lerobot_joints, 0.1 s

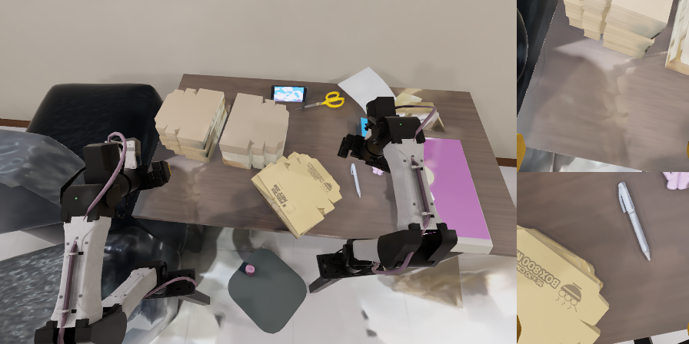R joints -5 76 85 -82 4 21, 259 -345 243, 30 -9 -95, -45 -89 -6, 94. L joints -3 57 72 -63 4 -7, 260 283 284, 67 -10 -73, -1 -99 13, 94. Camera -140 -4 922, 49 -3 -87, -10 -99 -2
{"right_j1.pos": -5.5, "right_j2.pos": 76.0, "right_j3.pos": 85.5, "right_j4.pos": -81.9, "right_j5.pos": 3.7, "right_j6.pos": 21.3, "right_grip.pos": 100, "left_j1.pos": -3.2, "left_j2.pos": 57.3, "left_j3.pos": 72.5, "left_j4.pos": -62.7, "left_j5.pos": 4.4, "left_j6.pos": -7.2, "left_grip.pos": 100}

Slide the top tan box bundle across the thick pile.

{"right_j1.pos": -3.9, "right_j2.pos": 76.6, "right_j3.pos": 81.9, "right_j4.pos": -80.9, "right_j5.pos": 5.5, "right_j6.pos": 38.1, "right_grip.pos": 100, "left_j1.pos": -14.7, "left_j2.pos": 49.6, "left_j3.pos": 63.6, "left_j4.pos": -55.3, "left_j5.pos": -4.4, "left_j6.pos": -21.3, "left_grip.pos": 100}
